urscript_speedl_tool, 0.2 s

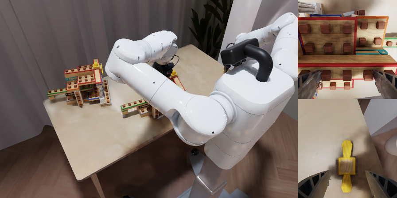R 542 918 1164, -7 97 25, 97 0 24, 54. L 44 737 878, -12 97 23, -92 -2 -39, 78. Camera 957, 0 71 70, 100 0 0

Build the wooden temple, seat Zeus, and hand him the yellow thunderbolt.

speedl(in_tool([-0.001, -0.002, 0.028, 0.00, 0.00, 0.00]), a=5) # right
rq_move(95) # right
speedl(in_tool([0.000, 0.000, 0.000, 0.00, 0.00, 0.00]), a=5) # left
rq_move(149) # left
